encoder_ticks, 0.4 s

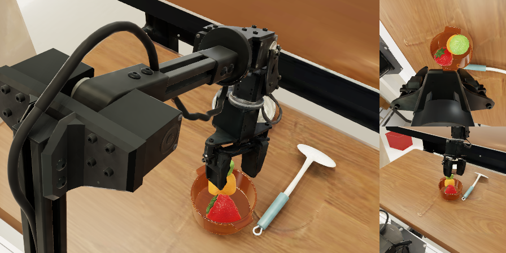R joints -1 18 10 -6 87 -69, 276 -25 95, -40 -11 -91, 86 -39 -33, 47. Camera -9 -144 575, 52 33 -79, 53 -85 0
2036,2256,2165,1982,3033,1259,47

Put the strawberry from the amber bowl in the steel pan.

2035,2271,2191,1969,3003,1246,47
